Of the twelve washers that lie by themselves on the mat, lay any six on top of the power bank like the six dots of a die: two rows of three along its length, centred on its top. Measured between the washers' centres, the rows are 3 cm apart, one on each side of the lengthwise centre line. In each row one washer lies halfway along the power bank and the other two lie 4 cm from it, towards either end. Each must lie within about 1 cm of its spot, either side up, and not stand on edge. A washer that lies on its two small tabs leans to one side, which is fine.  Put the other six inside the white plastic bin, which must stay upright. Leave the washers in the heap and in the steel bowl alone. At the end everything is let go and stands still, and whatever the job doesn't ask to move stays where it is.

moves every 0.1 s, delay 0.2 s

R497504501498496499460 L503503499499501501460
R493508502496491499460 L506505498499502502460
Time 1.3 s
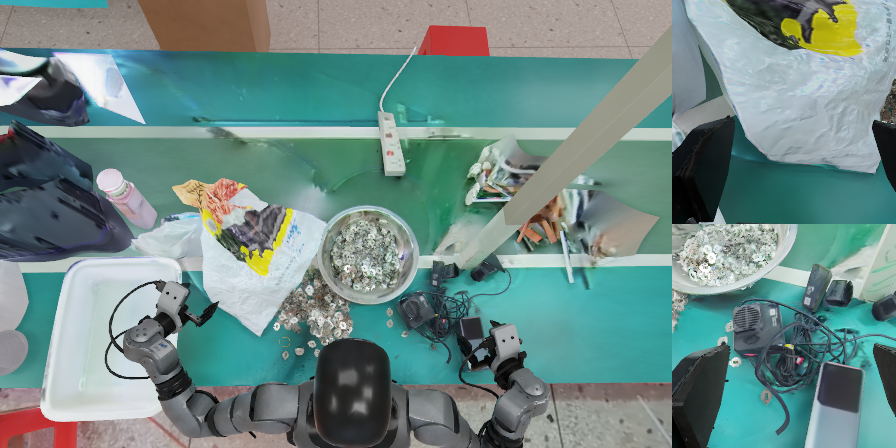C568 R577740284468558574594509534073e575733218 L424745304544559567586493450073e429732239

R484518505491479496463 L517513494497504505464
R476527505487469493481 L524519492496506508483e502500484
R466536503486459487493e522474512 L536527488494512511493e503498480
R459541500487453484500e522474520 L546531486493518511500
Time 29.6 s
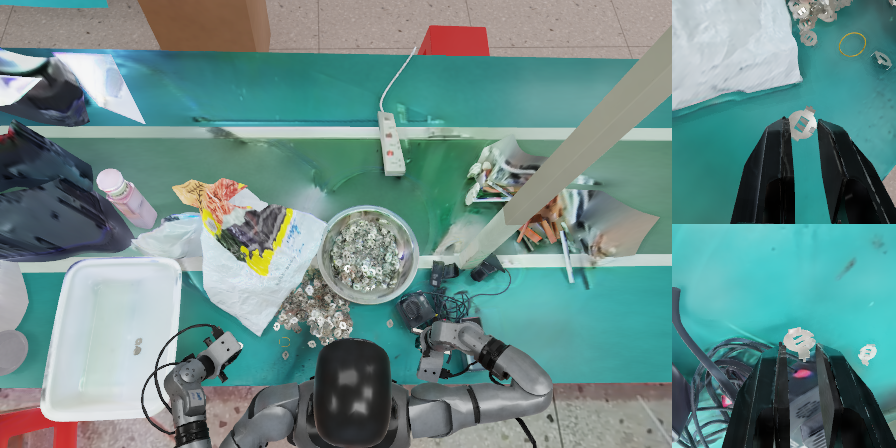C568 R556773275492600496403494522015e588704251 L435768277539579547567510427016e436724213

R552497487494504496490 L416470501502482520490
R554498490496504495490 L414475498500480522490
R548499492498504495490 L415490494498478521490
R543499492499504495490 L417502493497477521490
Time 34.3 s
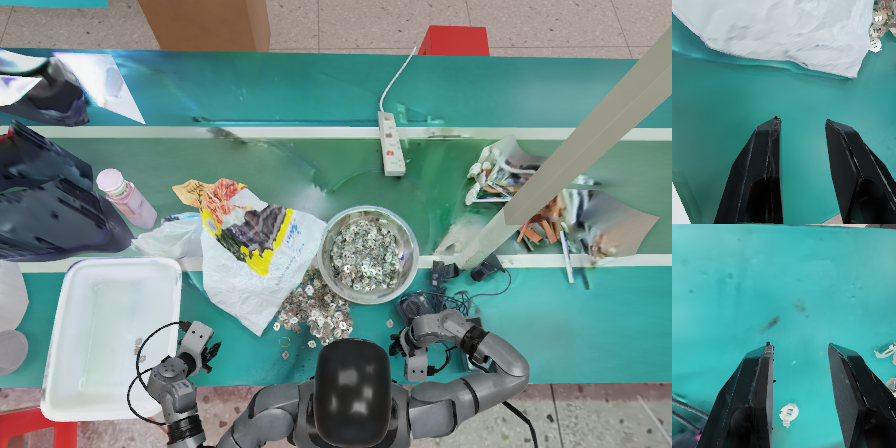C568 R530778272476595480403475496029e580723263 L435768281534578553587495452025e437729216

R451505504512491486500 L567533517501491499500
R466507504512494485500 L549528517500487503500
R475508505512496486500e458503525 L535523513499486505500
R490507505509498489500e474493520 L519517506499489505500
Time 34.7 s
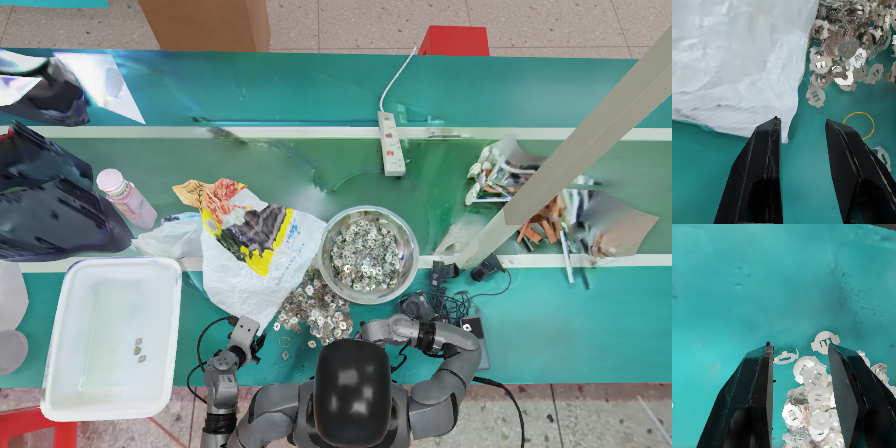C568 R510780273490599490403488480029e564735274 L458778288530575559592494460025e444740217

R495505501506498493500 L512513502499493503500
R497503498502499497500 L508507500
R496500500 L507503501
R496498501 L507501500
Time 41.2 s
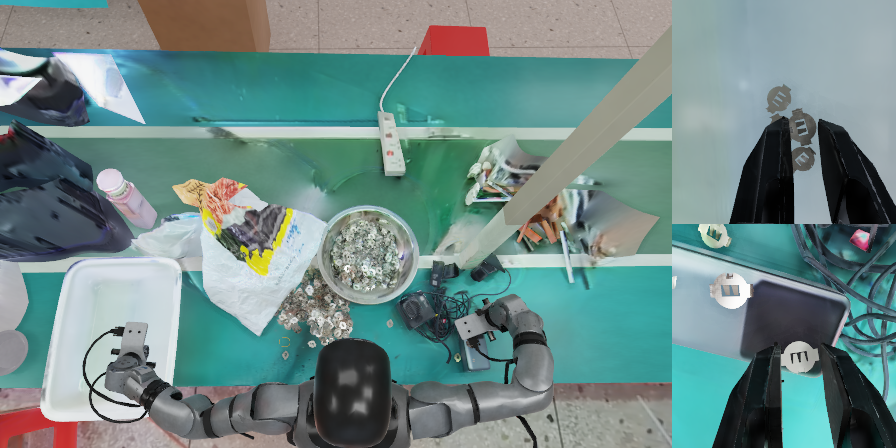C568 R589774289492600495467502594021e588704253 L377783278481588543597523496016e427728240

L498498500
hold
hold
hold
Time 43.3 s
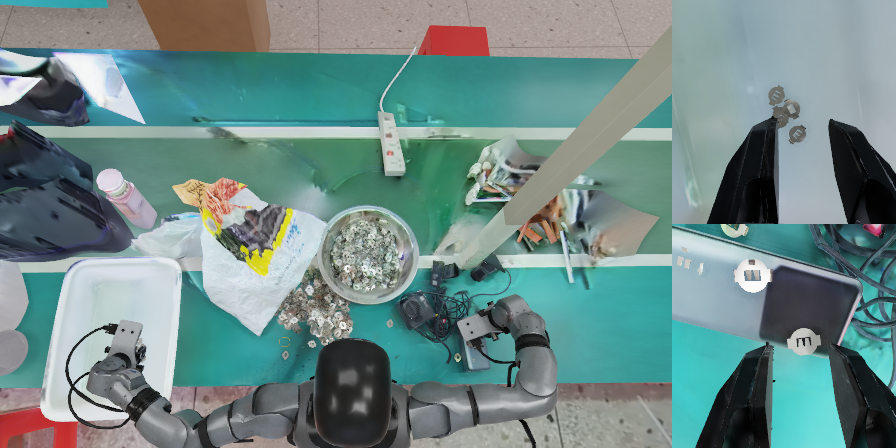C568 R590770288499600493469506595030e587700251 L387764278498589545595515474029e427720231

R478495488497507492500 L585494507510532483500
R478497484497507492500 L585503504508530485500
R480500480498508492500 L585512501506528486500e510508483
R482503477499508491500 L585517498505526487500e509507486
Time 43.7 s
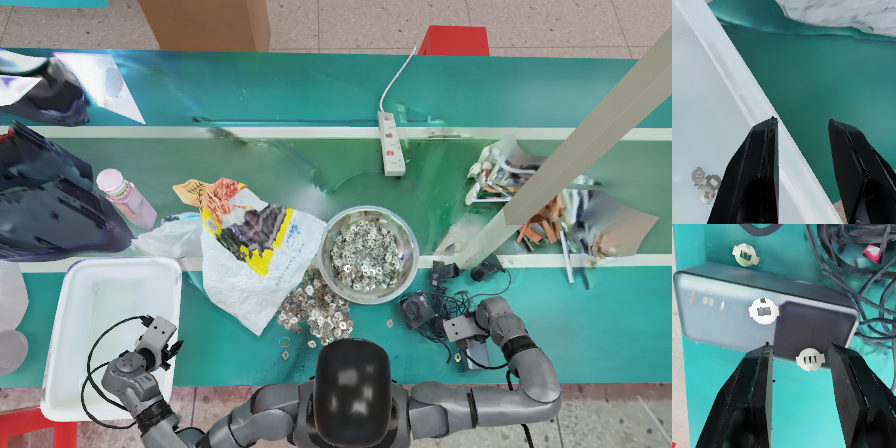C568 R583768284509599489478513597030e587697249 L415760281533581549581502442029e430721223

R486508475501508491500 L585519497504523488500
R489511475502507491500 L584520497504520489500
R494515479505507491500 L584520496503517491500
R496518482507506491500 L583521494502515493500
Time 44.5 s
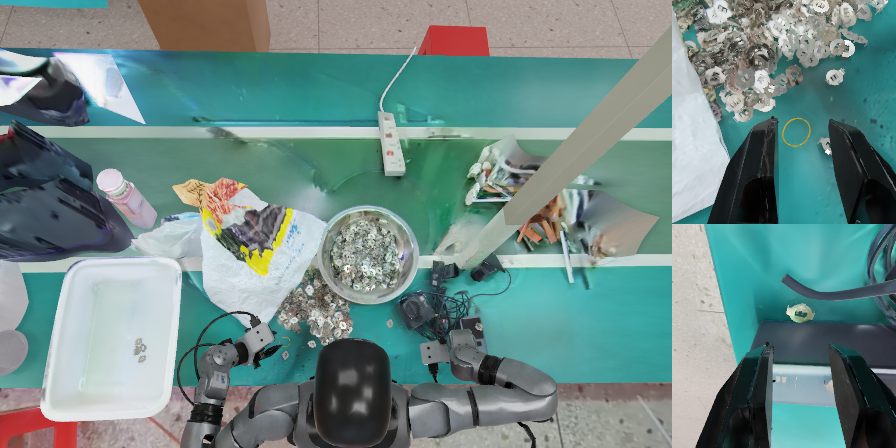C568 R577777271527596496497505600030e588704250 L472774281566568533548496412029e435731220

R504510501507500494500 L528523493499500503500
R503507499505500495500e499517496 L516520494
R502503498502500497500e500509495 L508512495
R498501502 L506505497
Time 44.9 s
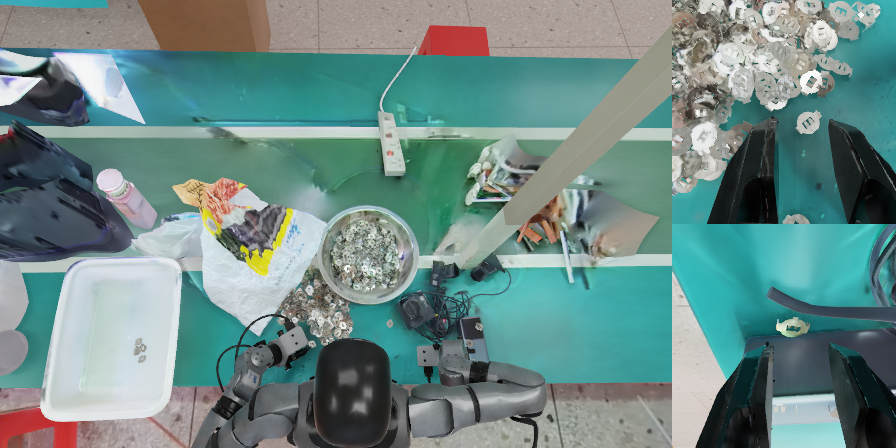C568 R579782271535594504499496600030e588712251 L483782280563570533548499412029e437736223

R499499503 L506500498
R497500500 L506499499
R497500499 L505499499
R497501498 L505499498
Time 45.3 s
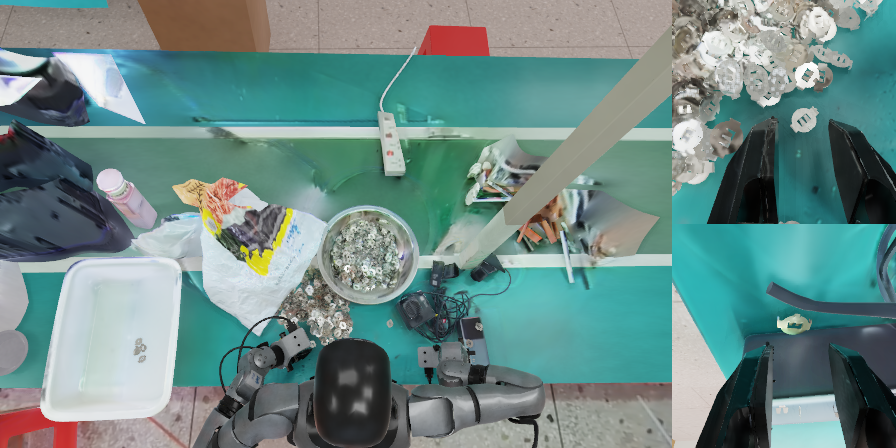C568 R579782272536593506499494600030e588714250 L484783279563571533548499412029e437737224

R497501498 L504499498
R497501498 L503499499
R498500498
hold
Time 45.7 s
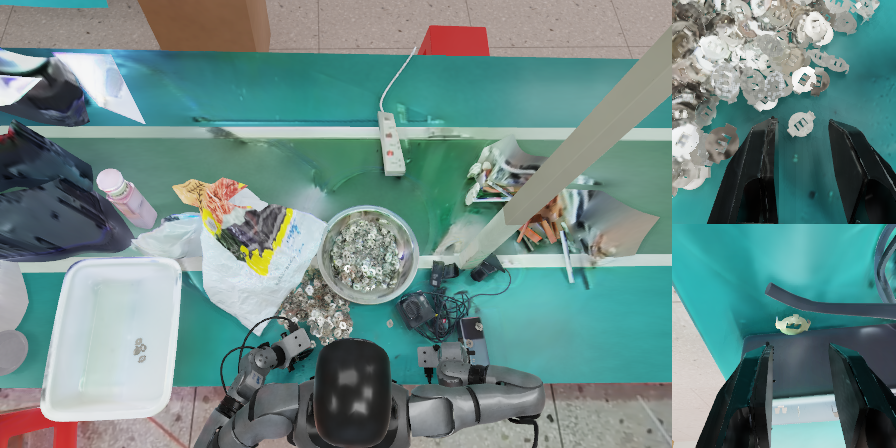C568 R579782272536593506499494600030e588714250 L485783279563570533547498412029e437737223

hold
hold
hold
hold
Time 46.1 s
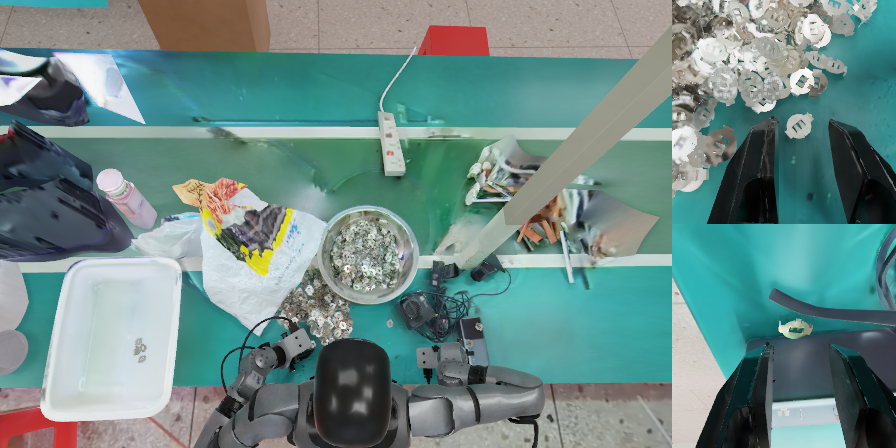C568 R578782271535593506498495600030e588714250 L485783279564570533547498412029e438738224

R503505500 L500506500
R504510500 L500512501500499501500
R505513501 L499515501
R503513501 L498515500
R502510500 L498513499
R501508500 L499510500
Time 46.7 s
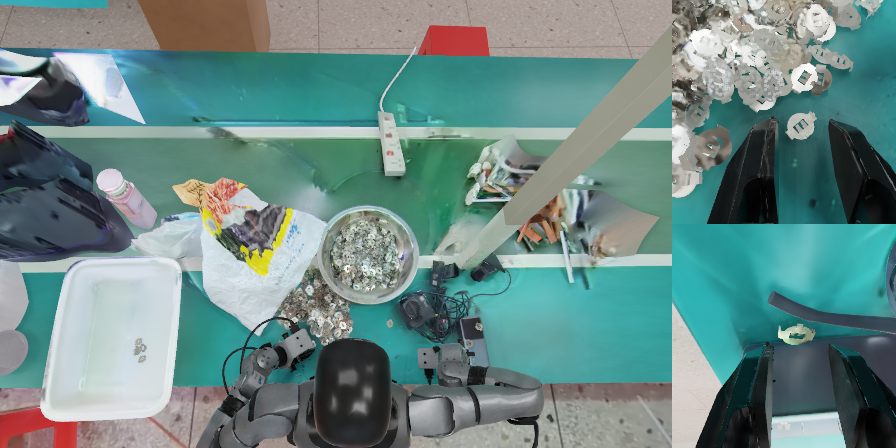C568 R580786271536593507498494600030e588715249 L485787279563570533548499412029e438739224

R500505500500501501471 L499506500500500500472
R500503500500501501471 L499503500500500500472
R500502500500501501481 L499503499500500501484
R500502500499500500481 L498502499499500501484
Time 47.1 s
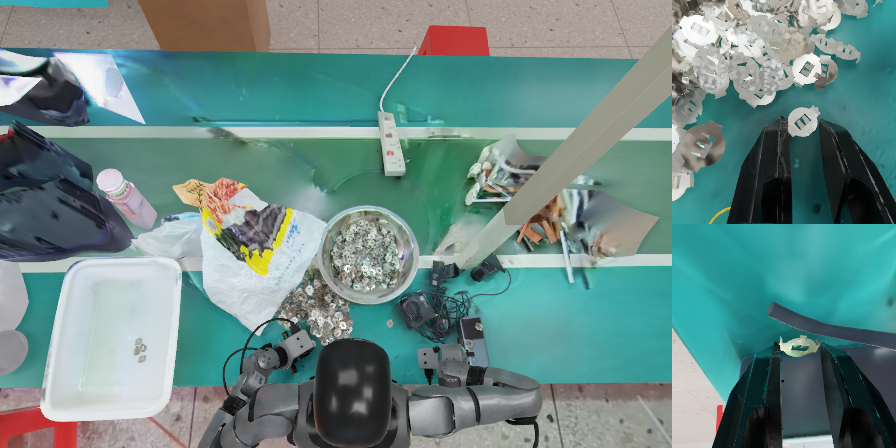C568 R580787272536593507499493600021e587716249 L485789279564570534547499412018e439739224

R500502500499500500481 L498502499499500501484
R500502499 L498503499
R500502498 L498503499
R499502498 L498502499
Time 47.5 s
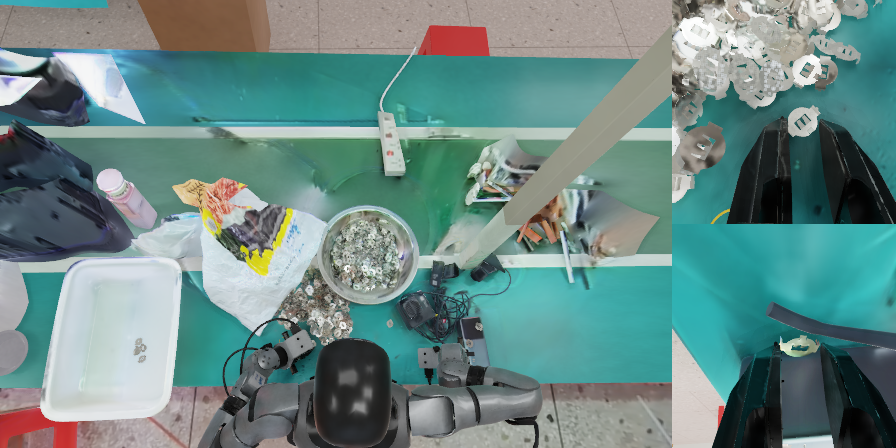C568 R580787272536593506499494600021e587716249 L485789279563570534547500412018e439739224

R500502499 L498502499
R500502499 L499502499
R500502499 L499502499
L499502499
L499502499
R498499500 L499496500
R497496500 L499489500
R496493498499500501490 L492479497497502500490
R495491497498501503490 L487469496497504498490
R494485495496502505490 L468468495495505498490
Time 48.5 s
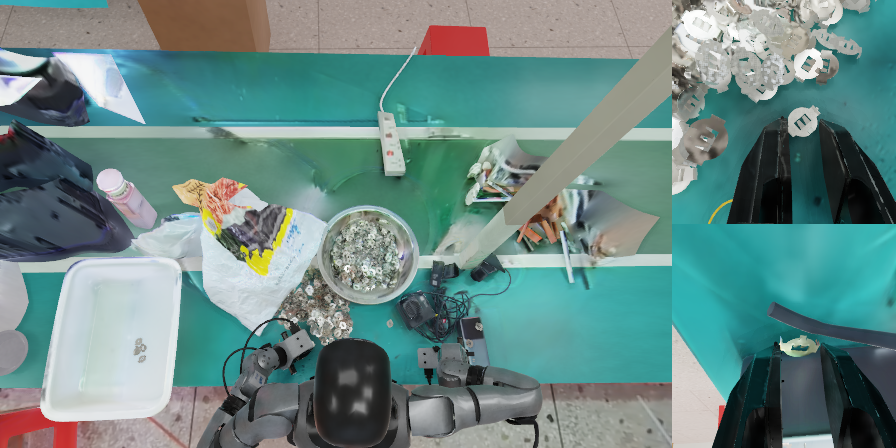C568 R579786271535594505499495600021e588715249 L484787279562572532547498412018e437737223

R490481492494502508490 L451469495495504498490
R488477494493501509490 L436470501497499500490
R487474500494500510490 L427469508500495502490
R491473513496500509490 L424467514502491504490
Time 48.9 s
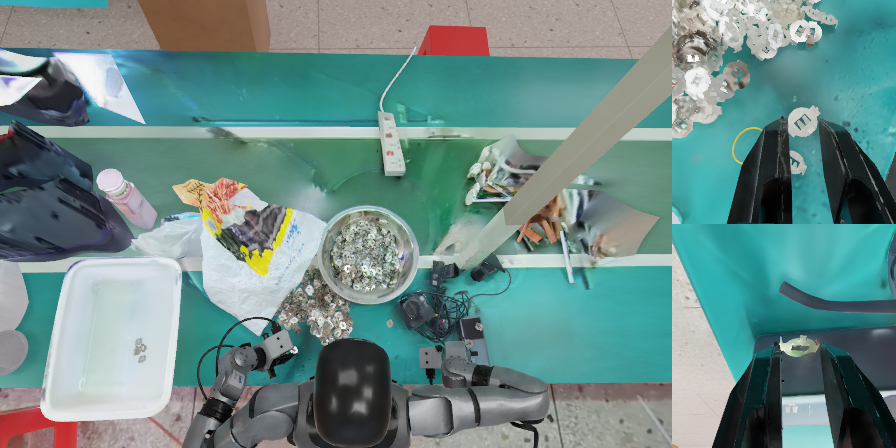C568 R578778269529596499501501600021e588707248 L465777274563575521545488411018e433727221

R494473523497499508490 L422467517504489505490
R502478533499499505490 L422466519505485506490
R511483537500499503490 L421466520505482507490
R517493535501499501490 L420467522506479509490
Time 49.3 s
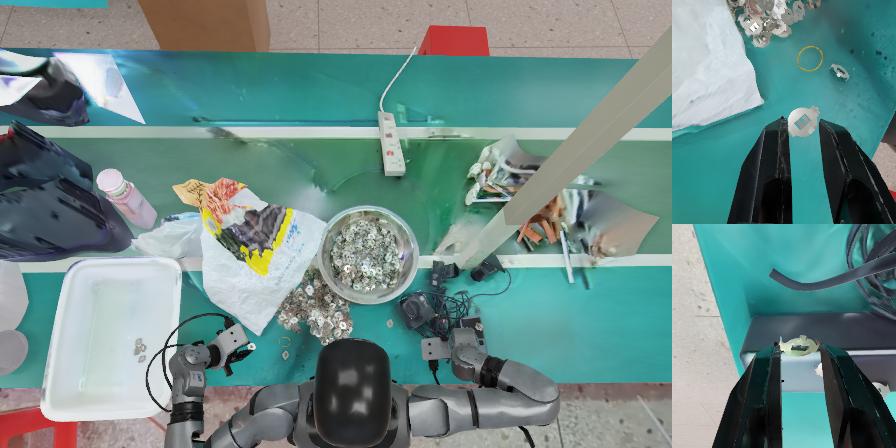C568 R577770276522597496499504600021e588701248 L442769277556578528555490417018e431722222

R519500532502499500490 L420468522507477511490
R518506524 L418473520507473513490
R518508520503500498490 L416478518506471515490e491485522
R513507512502500498490 L415492513505468516490e493490522
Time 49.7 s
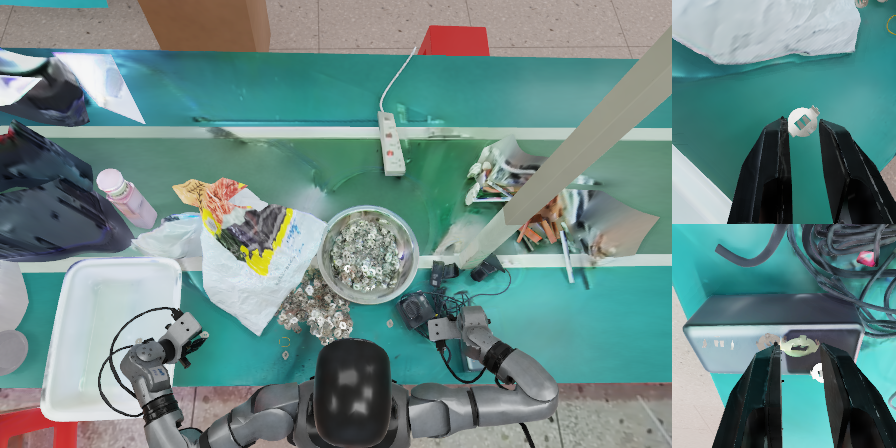C568 R582771286521598496498505600021e588702250 L415761284537582543575500434018e427719228

R509505509503500498490 L416504509505466517490
R505501507503500498490e501507499 L429527499503467516490
R503500506e501506498 L439544491499470515490
R502496508503501499490 L460551489497478511490
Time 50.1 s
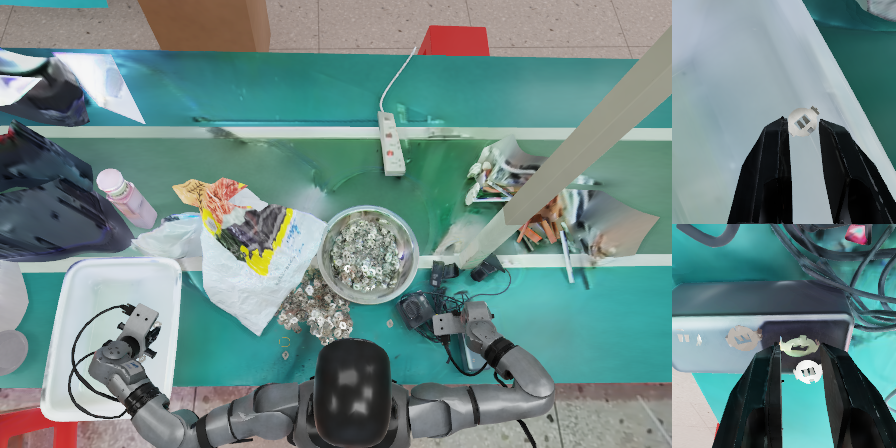C568 R585774287522597496498505600021e588705251 L385765288498584555594521472017e426720237

R502495508503501500490 L474550488496484508490
R502496507 L486536489496491505490
R501497506 L491522494497495504490
R501498504 L493508496499498503490
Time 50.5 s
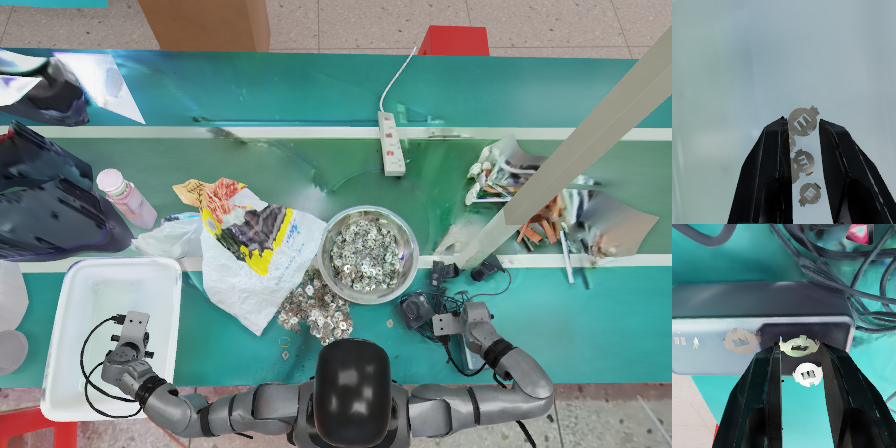C568 R585774288522597497498504600021e588706251 L378782285482585550596527489017e427726242

R500498503 L495502498
R500499502 L496497500
L497496502
L497495502
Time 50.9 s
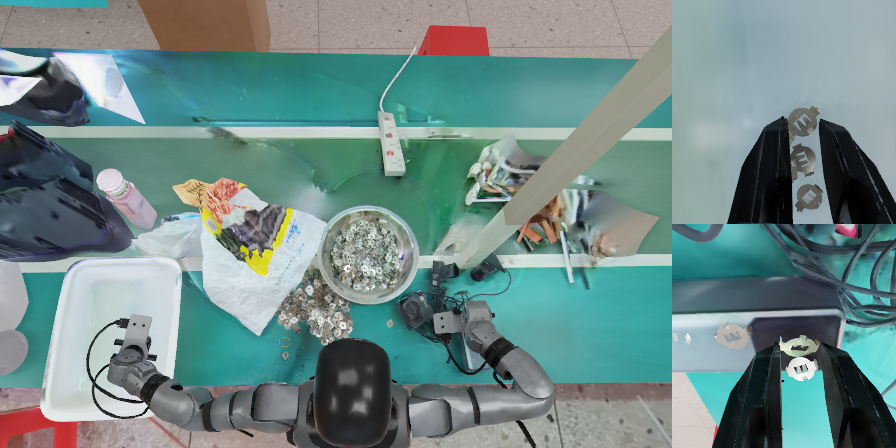C568 R585773288523597498498503600021e588706251 L377784284481585548596527490017e427728244

L497495503
L498496503
L498497501
L498497501
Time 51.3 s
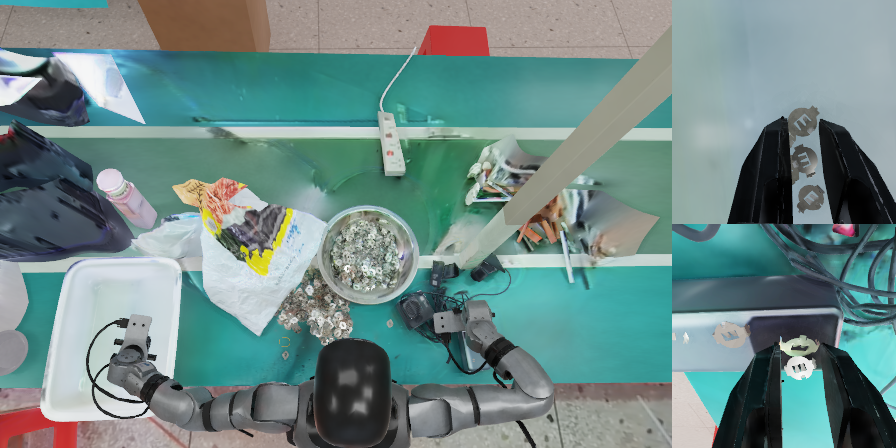C568 R585773289523597498498502600021e588706251 L377784284480585549595528490017e427728244

L499497501
hold
hold
hold
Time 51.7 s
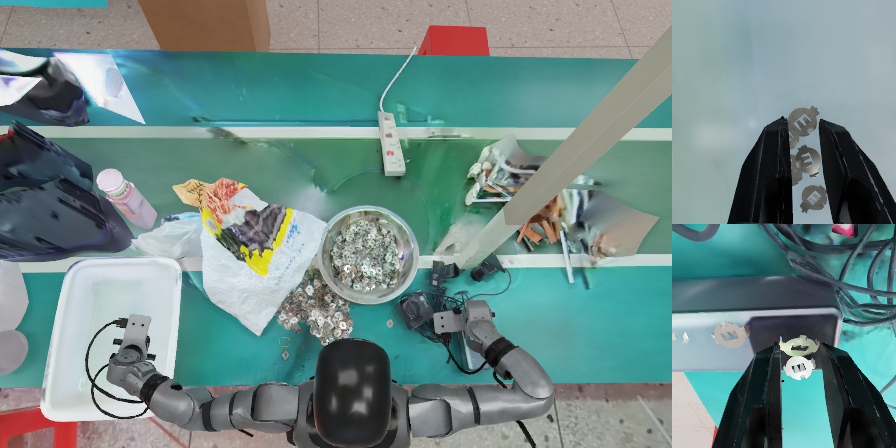C568 R585773289523597498498502600021e588706251 L377783284480585549595529490017e427728244

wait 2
R500503499 L500500500500500501514
R500506499 L500500500500500501510
R501505499500500500514 L500500500500500500507
R502504498499500499510
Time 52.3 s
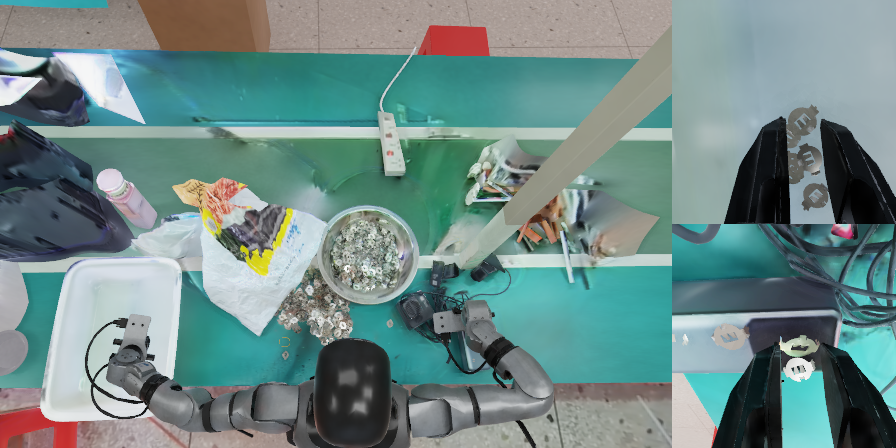C568 R585774289522598498498502600021e588706251 L376783284479585549595530489027e427728244

R503502497499500499507 L500502499
R502501498
R502500498
R503500498
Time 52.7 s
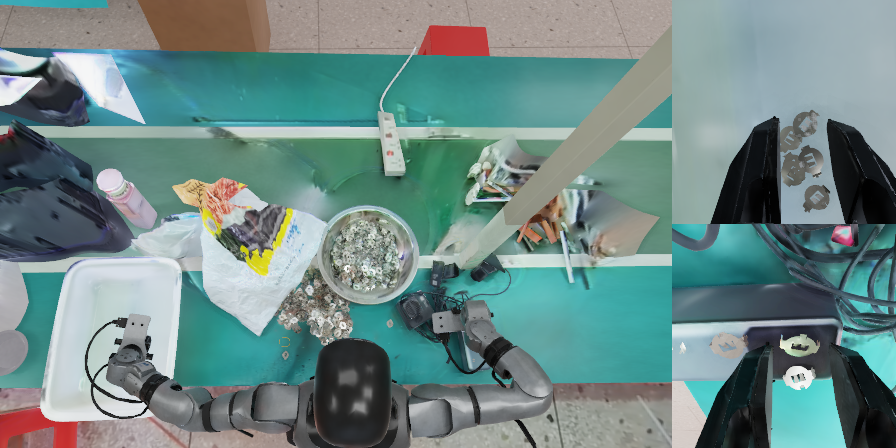C568 R584775289521598498498502600030e588707251 L376783285479584550595529490027e427728244

R502496499 L501495499499502500500
R502492499 L501489500499503499500
R498485499 L507471502498508497500
R492478500500499502500 L512455506498513495500
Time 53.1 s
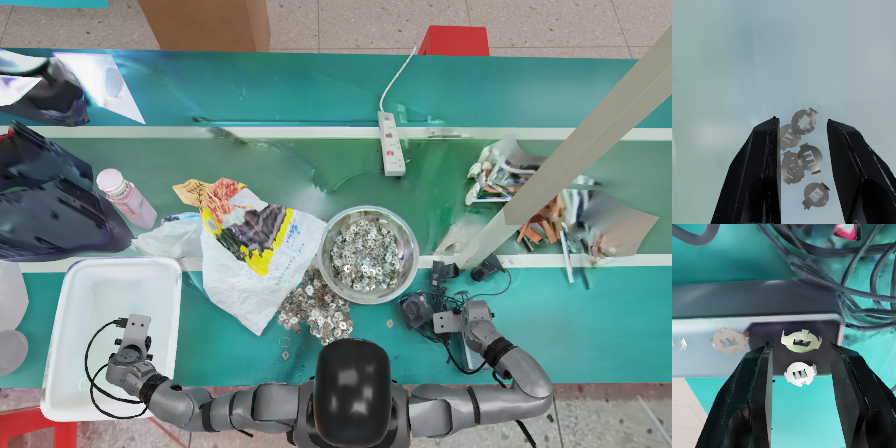C568 R586773288524597497499503600030e588705250 L377781283481586547595528486027e426724242

R477475499500499506500 L529446509496523492500
R466474497500499509500 L543444513496529488500
R451478495499498512500 L560458513497534486500
R444482493499497514500 L570470513499536485500
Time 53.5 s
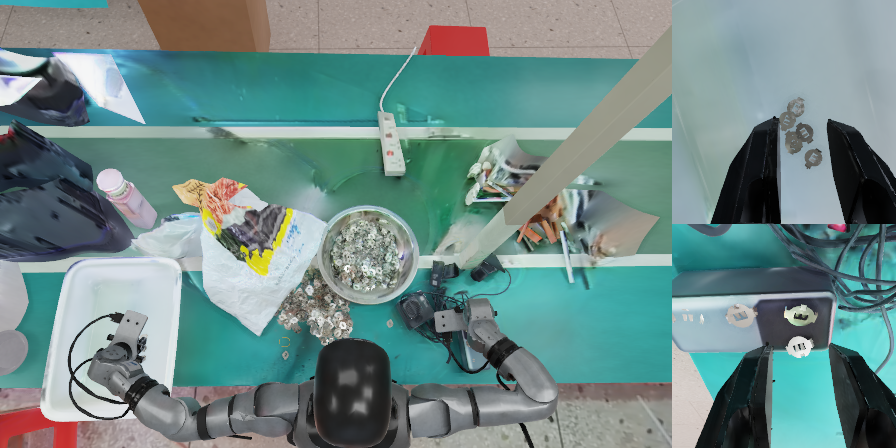C568 R581765288520598498498502600030e588702250 L384766282498591541591518463027e425717239

R438492492498496518500 L576491508499536485500
R438500491497496520500 L576503504500534486500
R439511491497497522500 L574516498500530489500
R442517492497497522500 L573523494499528491500
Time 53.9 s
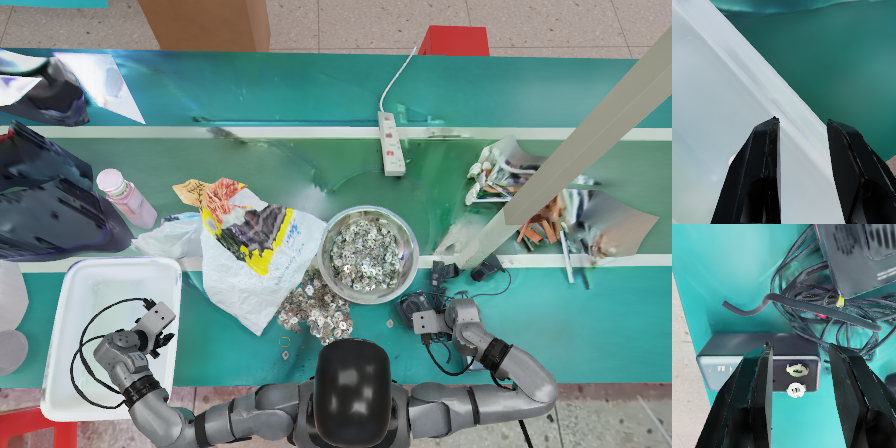C568 R561761286500600497493503600030e587704253 L409761285530590530568502427027e425713235

R444522493498499521500 L572526491500526493500e502502491
R445525493498500520500 L571527489500524494500e501501495
R446526491498502518500 L571526485501523496500
R448526491498504516500 L570525484502523498500
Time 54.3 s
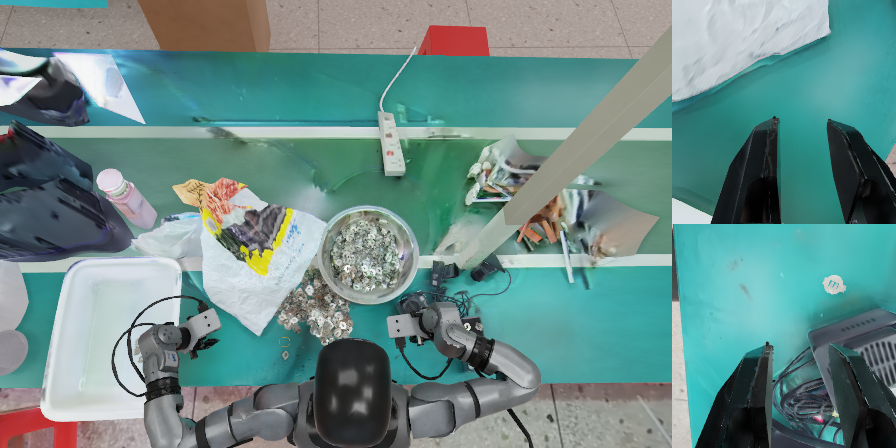C568 R540769284473596494490503599030e585717257 L434771281546588514540494409027e425715232

R453523492499506513500 L567524481502523502500
R458521494500506510500 L565522480502522504500
R467517495501506507500 L549518482503518505500
R473516495501506505500e482526494 L534516484502513505500
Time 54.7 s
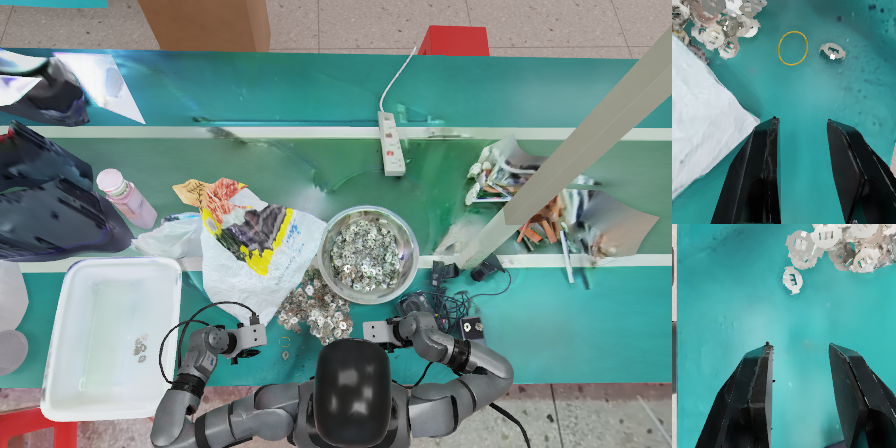C568 R520778281454589495497504600030e578732259 L460779275547588501508497400027e425715235

R484512496501504504500 L518512489501508504500
R490509498501503503500 L510509493501505502500
R495504499 L504506495
R494500498 L503502499
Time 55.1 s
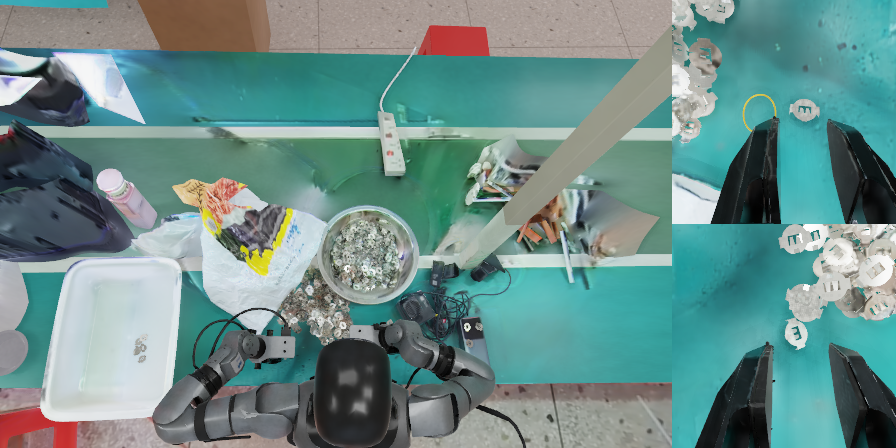C568 R516782281452587499504503600030e574738257 L467783272543590498498498400027e424716240

R494498497 L503500501
R494498496 L503499502
R494498496 L503499502
R494498496 L503499502
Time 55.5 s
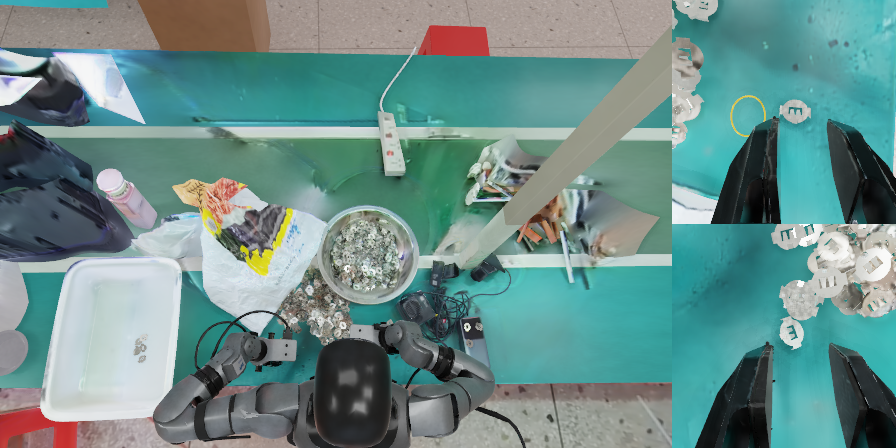C568 R516783281451587500504503600030e574739257 L467784271543590497497498400027e425716240

R496498497 L502499502
R497499498 L501499502
R498499498
R498499499
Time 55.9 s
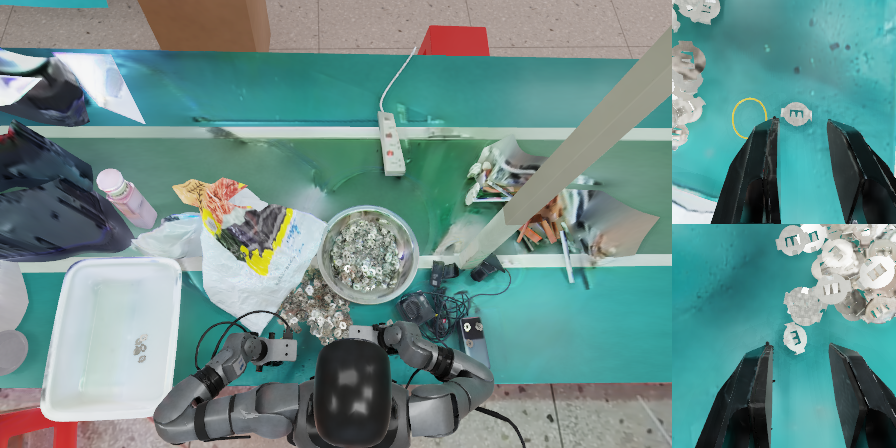C568 R515782280450587499503503600030e573739257 L467784271543590498497499400027e425716240

hold
hold
hold
hold
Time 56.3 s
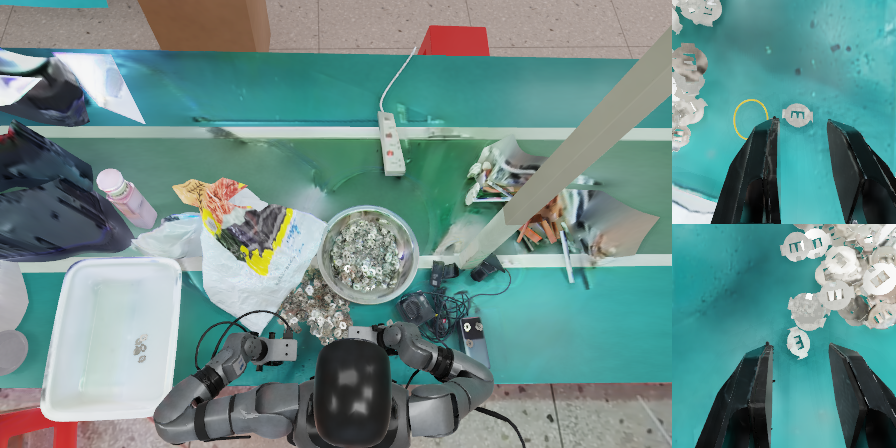C568 R515782280450587499503503600030e573740256 L467783272544590499497500400027e425718240

hold
R500506500 L501506501
R499512500 L502512501
R499515501 L500517498
R499515500 L498518495497500502500
R500512500 L498514495497500502500
R500509499 L498511495
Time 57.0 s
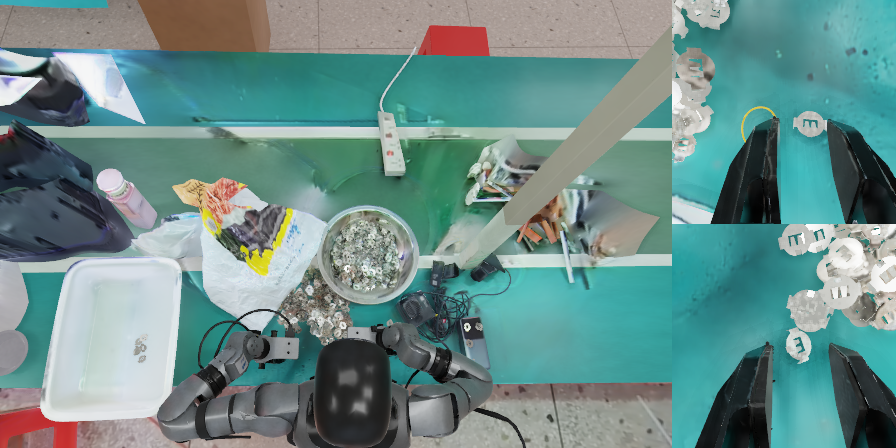C568 R514786280450587499503503600030e573740256 L468787273544590500497501400027e425721240

R501505500500500500470 L496508495498499502474
R501504499499500499470 L494506495498499502474
R501504497498500499485 L493505498499499503488
R502504496498500499487 L496503497
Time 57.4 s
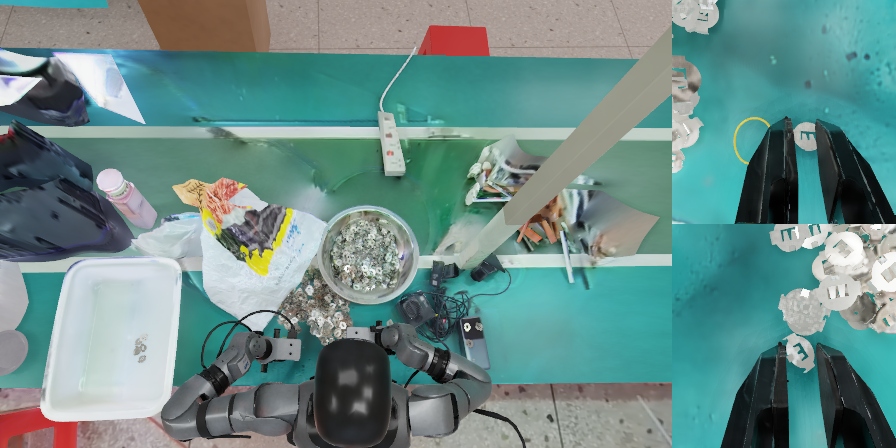C568 R514787281450586501503501600015e573741255 L469789273544590499497501400000e426723241

R502504497498500499487 L496503497
R502503497498500499487 L496503497
R502504496 L496503497
R502504496 L496503497
R502503497 L496503497
R502503497 L496503497
R502504497 L496503497
R502504497 L496503497
R502504497 L496503497
R502503497 L496503497
R502497497 L496498497498499501527
R502491496 L496492497498499501527
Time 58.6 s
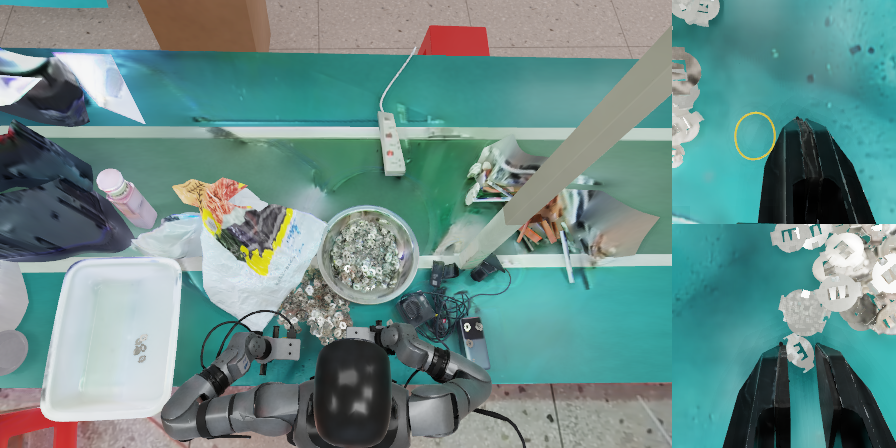C568 R514787281450586500503501600015e573740256 L469789273544590500496501400005e425722240

R510483495496501502490 L497488497498499501518
R517478496496502506490 L501485500
R536474490493502507490 L498486501
R547469486491500509490 L495488501
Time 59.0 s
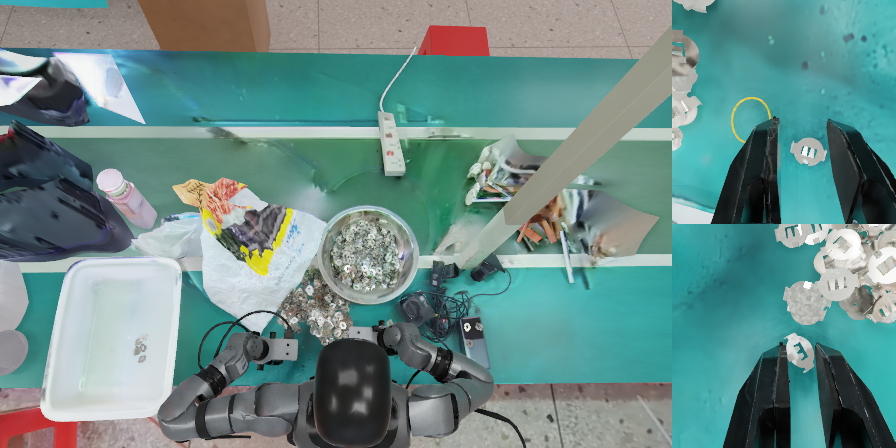C568 R518784280450587499505504600015e576736253 L467787272542591499498500400027e425719240

R559467487489499505490 L496490502
R561466490489499503490 L498493503
R567471496491502498490 L499496503
R569474500492505494490 L500498501
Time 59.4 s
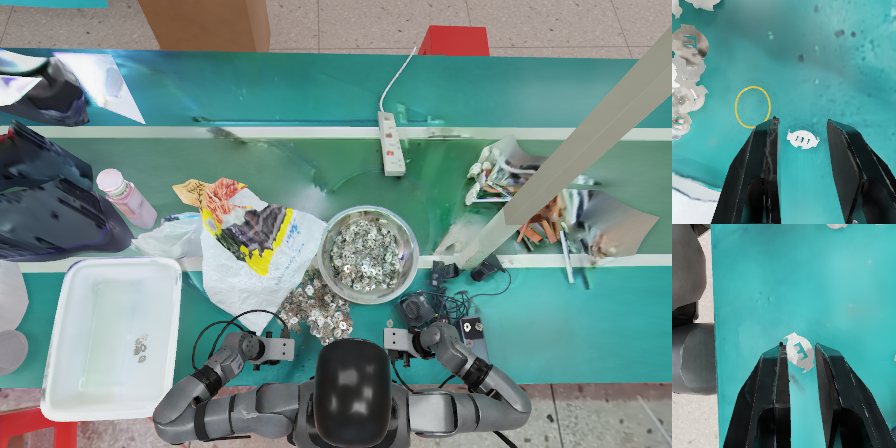C568 R540775273448584485505520598015e586722243 L465784272542591499498500400027e424716240

R572479509498511492490
R575483514503515492490e500480488
R576490521510520492490e499495486
R577494525515522492490
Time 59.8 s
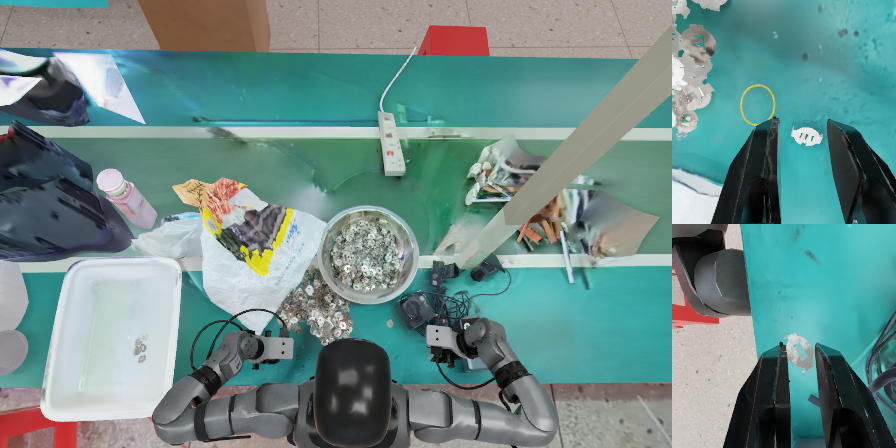C568 R568770272454588485520527594015e589709236 L465783273542591499498500400027e424715240

R568502521515522492490
R558508516515522493490
R538510511512517495490
R525509507509513496490
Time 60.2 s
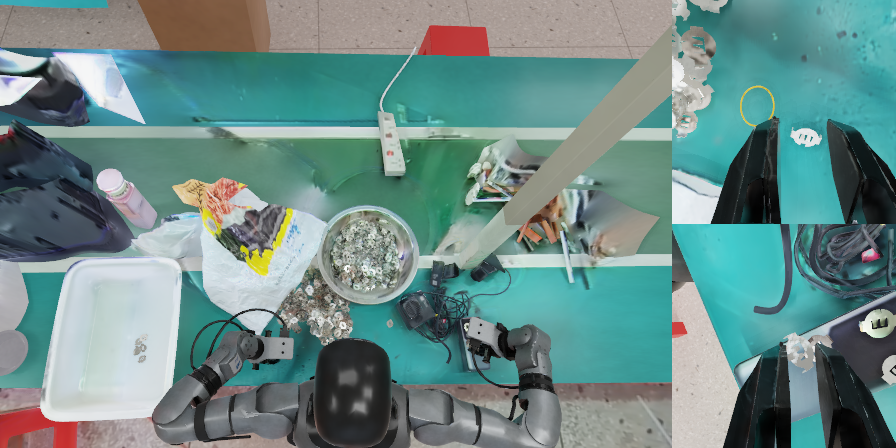C568 R587771278458591508543511590015e588711233 L465783273543590499498500400027e424715240

R513504504505507497490
R509500503503503498490
R507497501
R506497501
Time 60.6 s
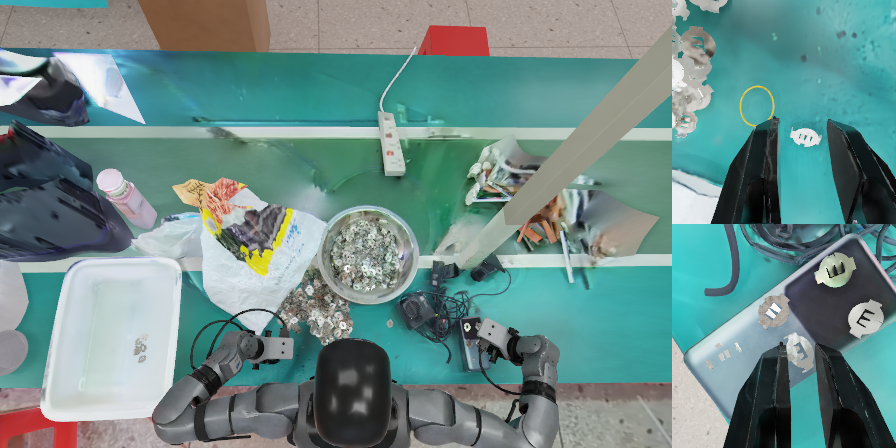C568 R591774279462591519551504586014e588714231 L465783273543590499498500400027e424715240

R506497501
R506497500
R505497501
R503498501
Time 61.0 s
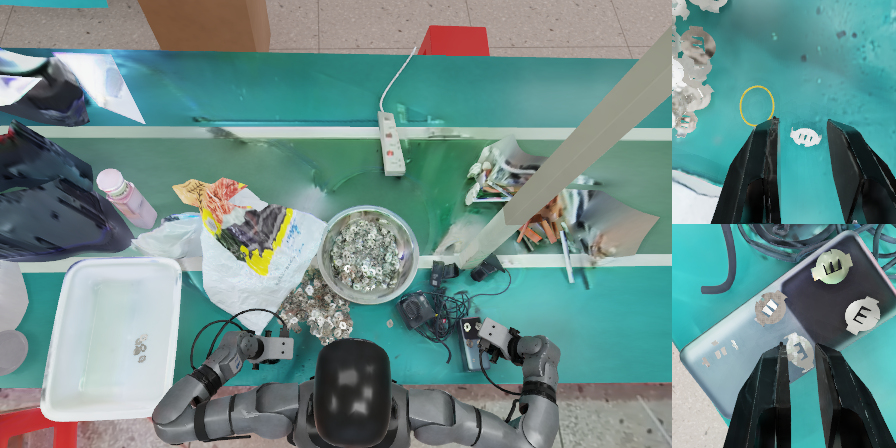C568 R592774279463591519552503585014e588714231 L465783273543590499498500400027e424715240

R502499501
hold
hold
hold
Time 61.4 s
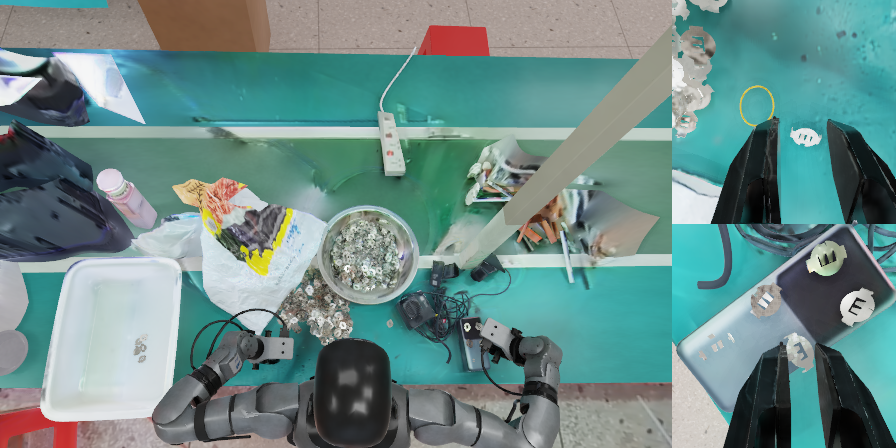C568 R593774279463591520552503585014e588714231 L465783273543590499498500400027e424715240

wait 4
R497502500 L496503499500505500500
R494504501 L492506498500510500500
R495504500500501500514 L490511497500512500500
R496504498499501500510 L491514496500511500500
R498496497499501500506 L494514496499508500500
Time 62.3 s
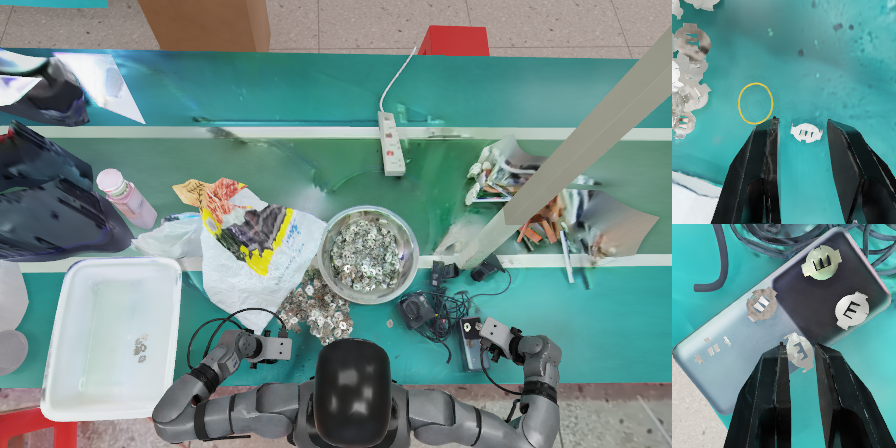C568 R592774280464591521553502585020e588714231 L463785273543590495488500401027e425716240

R498488498 L496513495499505500500
R489480498493491501509 L498510496
R479476499487483504509 L499507496
R457482490482473504505 L500504498500501501474
